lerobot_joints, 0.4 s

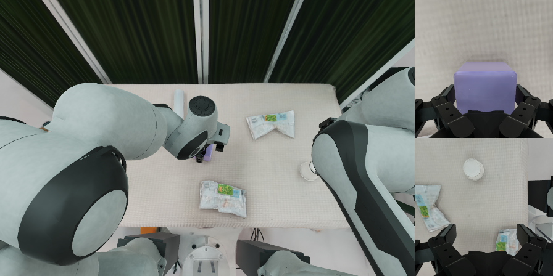R joints -1 -41 0 -154 0 113 46, 327 -254 304, 0 0 -100, -100 3 0, 85. L joints 6 14 -27 -146 17 158 16, 412 68 45, -1 0 -100, -99 12 1, 82. Camera 123 34 872, 38 2 -93, 8 -100 1
{"right_j1.pos": -1.0, "right_j2.pos": -41.3, "right_j3.pos": 0.0, "right_j4.pos": -154.3, "right_j5.pos": 0.4, "right_j6.pos": 112.9, "right_j7.pos": 45.6, "right_grip.pos": 100, "left_j1.pos": 6.0, "left_j2.pos": 14.4, "left_j3.pos": -26.8, "left_j4.pos": -146.0, "left_j5.pos": 17.3, "left_j6.pos": 157.7, "left_j7.pos": 15.6, "left_grip.pos": 96}

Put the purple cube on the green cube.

{"right_j1.pos": -1.0, "right_j2.pos": -41.3, "right_j3.pos": 0.0, "right_j4.pos": -154.3, "right_j5.pos": 0.4, "right_j6.pos": 112.9, "right_j7.pos": 45.6, "right_grip.pos": 100, "left_j1.pos": 6.9, "left_j2.pos": 12.2, "left_j3.pos": -28.0, "left_j4.pos": -146.6, "left_j5.pos": 15.0, "left_j6.pos": 156.8, "left_j7.pos": 16.9, "left_grip.pos": 53}
